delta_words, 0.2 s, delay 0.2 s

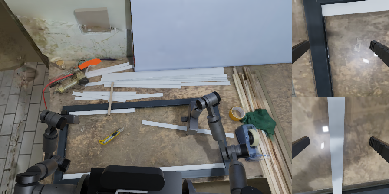R 252 1170 411, 0 100 1, 16 -1 99, 92. L -425 1125 422, -1 96 27, 100 2 -1, 92. Camera 1221, 0 89 46, 100 0 0

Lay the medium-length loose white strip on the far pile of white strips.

R down 5 near 3 cw 1 close 50 L tipaway 0 close 50
